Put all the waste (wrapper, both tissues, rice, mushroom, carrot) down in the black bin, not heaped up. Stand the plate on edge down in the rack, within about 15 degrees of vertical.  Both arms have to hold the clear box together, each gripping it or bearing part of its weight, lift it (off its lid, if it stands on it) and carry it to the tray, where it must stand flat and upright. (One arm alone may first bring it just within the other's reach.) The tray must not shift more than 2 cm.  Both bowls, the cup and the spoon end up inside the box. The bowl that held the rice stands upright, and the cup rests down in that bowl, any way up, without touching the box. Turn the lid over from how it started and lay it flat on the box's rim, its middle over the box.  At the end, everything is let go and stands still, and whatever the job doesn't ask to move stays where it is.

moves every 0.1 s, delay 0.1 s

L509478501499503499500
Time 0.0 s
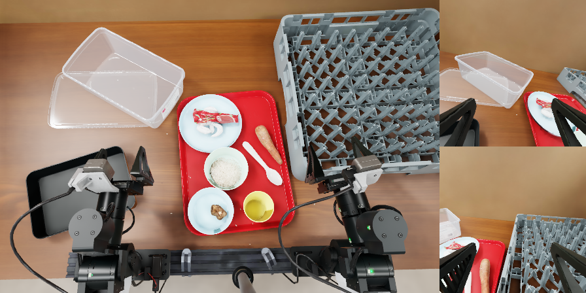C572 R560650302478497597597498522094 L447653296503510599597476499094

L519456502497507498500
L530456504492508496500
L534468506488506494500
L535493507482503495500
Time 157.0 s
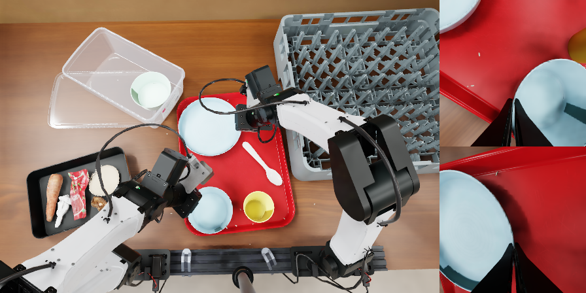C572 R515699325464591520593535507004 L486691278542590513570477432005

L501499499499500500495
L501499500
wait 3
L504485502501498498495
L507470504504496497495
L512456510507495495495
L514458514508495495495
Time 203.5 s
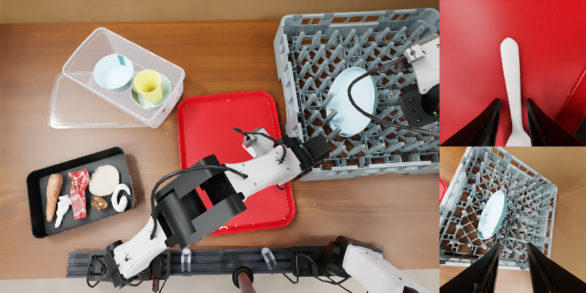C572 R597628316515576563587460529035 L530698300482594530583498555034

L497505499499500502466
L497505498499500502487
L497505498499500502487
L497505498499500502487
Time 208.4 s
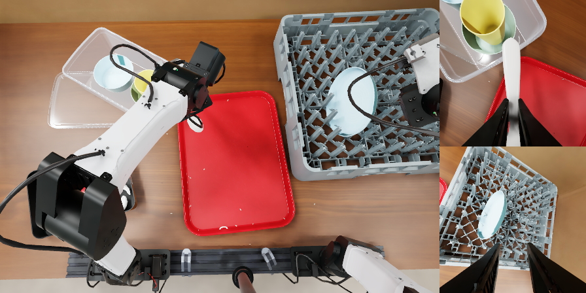C572 R597628316515576563587460529035 L475665330481592534587499550014

L483475524505506496490
L480482524503506496490
L474487528502506497490
L481492523501506498490
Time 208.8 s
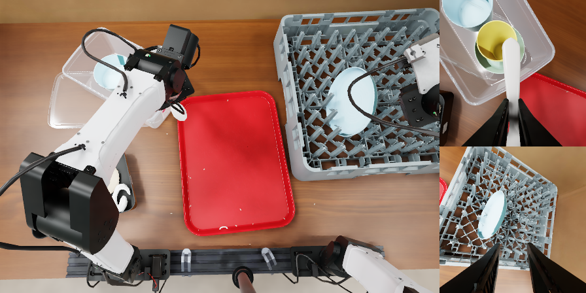C572 R597628316515576563587460529035 L465661337482592536587498549014

L482495523501507498490
L481494524501507498490
L474490528502506497490
L481490523502506497490
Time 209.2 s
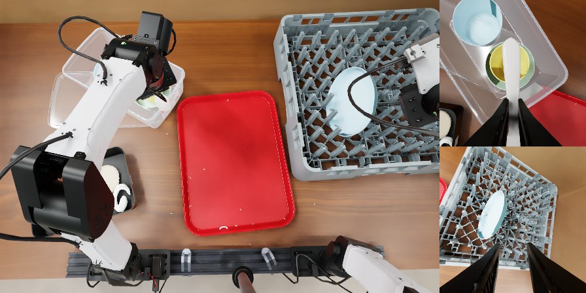C572 R597628316515576563587460529035 L455661343482592535588499547014

L482491523502506497490
L481492525502507497490
L474493528502506498490
L481494521502506498490
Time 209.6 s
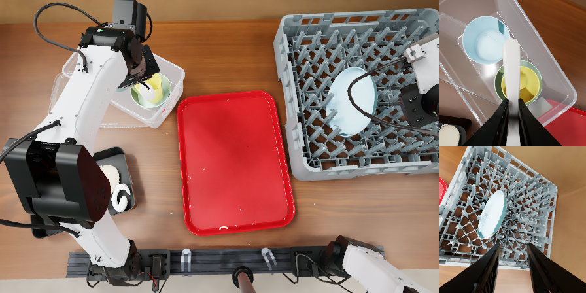C572 R597628316515576563587460529035 L445660350483592536589499545014

L482495521501506498490
L481495524502507497490
L473495528502506497490
L480496520501505498490
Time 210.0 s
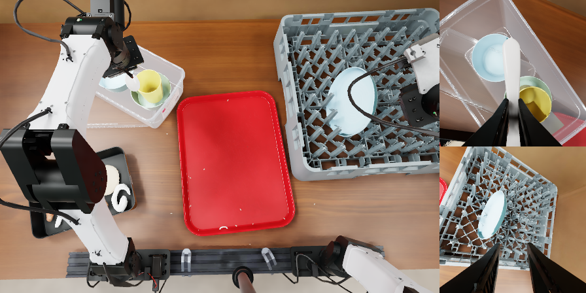C572 R597628316515576563587460529035 L435660356483592537590499543013

L482498521502506498490
L482500524502507498490
L475503528502506497490
L481502520501505497490
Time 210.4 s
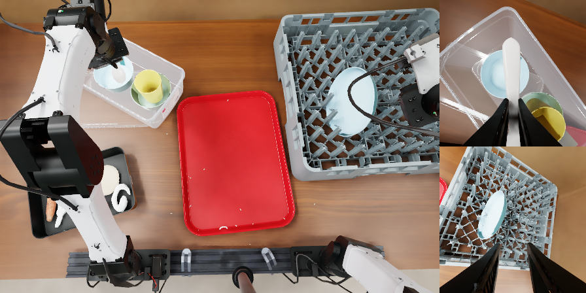C572 R597628316515576563587460529035 L425662363484591537591500541013

L486511518501505497490
L490517519502506498490
L489523522503506498490
L493527514501505497490
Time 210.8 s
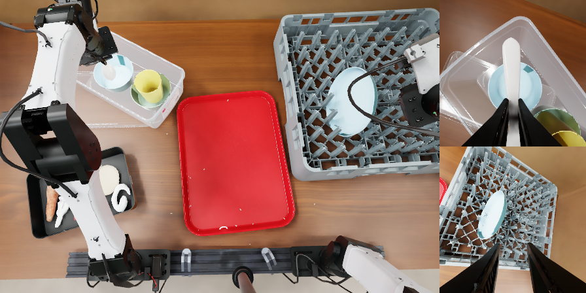C572 R597628316515576563587460529035 L419669367484592536592501540013

L499524507501504497490
L505520503501504497490
L508520499499504496490
L508516499499503496490
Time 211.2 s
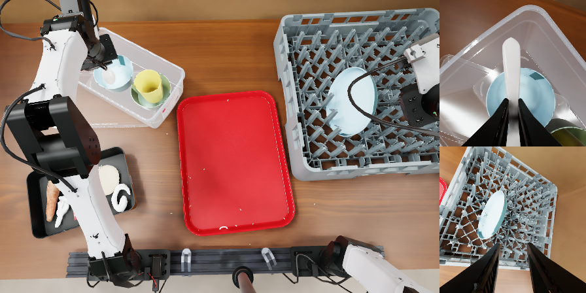C572 R597628316515576563587460529035 L417676368484592536592501538013

L507514501500503496490
L506514501500503497490
L506514502500502497490
L506513502500502497490
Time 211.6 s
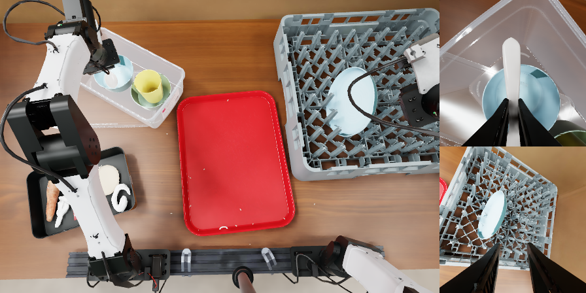C572 R597628316515576563587460529035 L417679368485592536593501538013

L506514502500502497490
L506514502500502497490
L506511501500502497490
L506508501500502496490
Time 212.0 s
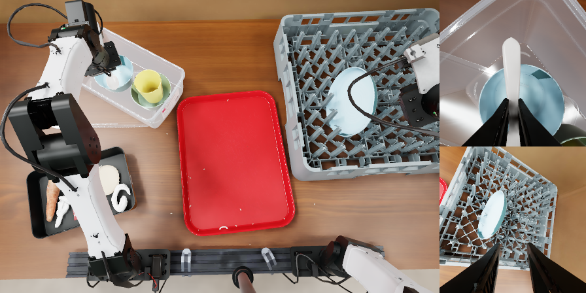C572 R597628316515576563587460529035 L417682368485592536593501538013

L506506502500502497515
L506505503500502497515
L506505502500502497512
L506504503501502497500
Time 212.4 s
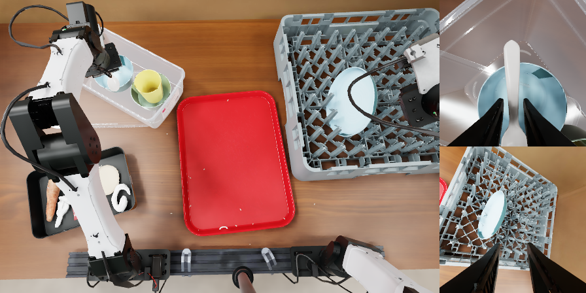C572 R597628316515576563587460529035 L417683367485592535593501538027

L506502503501502497500
L506502503501502497500
L506502503501502497500
L506502503501502497500
L506502502501502497500
L505502502501502497500
L504503501
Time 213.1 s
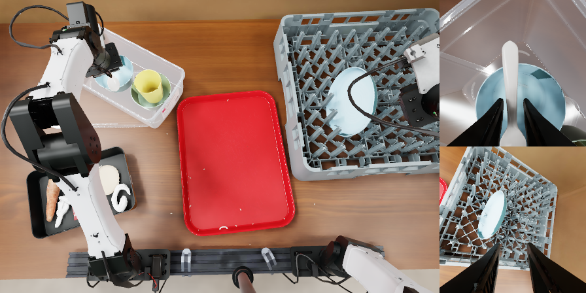C572 R597628316515576563587460529035 L418683368486592536593500537027

L503502501
L503502500
L502502500
L502502500
L502502500
L502502500
L502502500
